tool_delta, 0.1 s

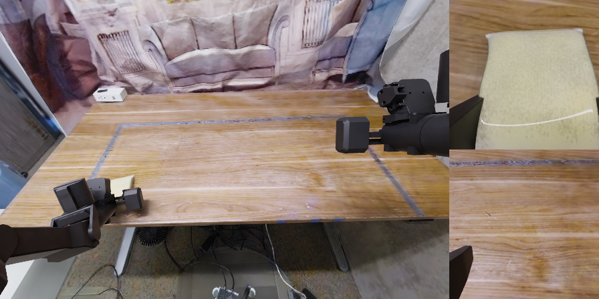R 287 272 302, -2 64 76, 100 0 3, 86. L -349 529 311, -18 60 78, 98 2 21, 59. Camera 546, -1 72 69, 100 2 0

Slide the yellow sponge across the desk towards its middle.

R500500500500500500500 L511564512496500502493
